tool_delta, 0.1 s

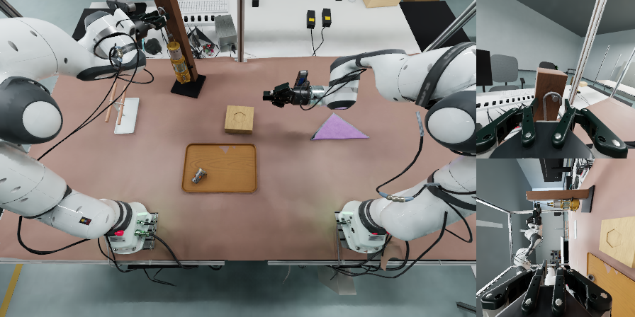R 110 656 527, -100 1 1, 1 100 -1, 21. L -322 520 834, 57 17 81, 82 -20 -53, 62. Camera 935, -1 94 35, 100 1 0

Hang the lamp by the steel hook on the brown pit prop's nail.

R500500500500500500499 L500505465500500501501
